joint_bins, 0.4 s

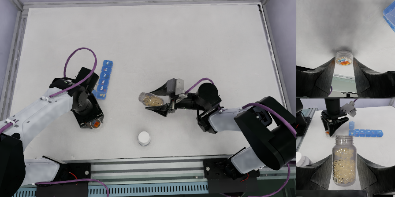R joints 30 100 22 76 -53 -1, 237 -13 103, 12 99 -1, 99 -12 -1, 48. L joints -23 89 48 -50 1 -50, 183 197 18, -3 1 -100, 46 -89 -2, 40. Camera 30 1 795, 30 -1 -95, -3 -100 0

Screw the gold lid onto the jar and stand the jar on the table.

128 128 128 128 128 128 87 128 130 168 117 176 168 80
